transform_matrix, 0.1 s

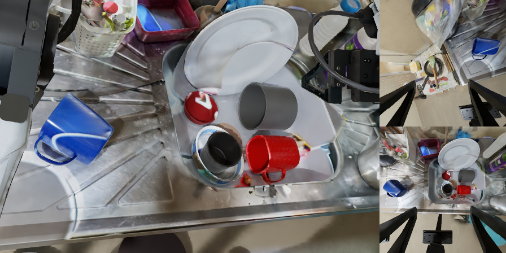R 279 -270 306, 48 2 -88, 2 -100 -1, 98. L 279 219 306, 54 13 -83, -38 -84 -38, 98. Camera 2 203 695, 42 -45 -79, -21 -89 40
right matrix: 0.877 0.022 0.480 0.279 0.013 -1.000 0.023 -0.270 0.480 -0.014 -0.877 0.306; gripper: 0.098
left matrix: 0.751 -0.383 0.538 0.279 -0.521 -0.844 0.127 0.219 0.405 -0.376 -0.833 0.306; gripper: 0.098

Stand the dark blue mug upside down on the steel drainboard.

left matrix: 0.627 -0.524 0.577 0.281 -0.749 -0.609 0.261 0.171 0.215 -0.596 -0.774 0.284
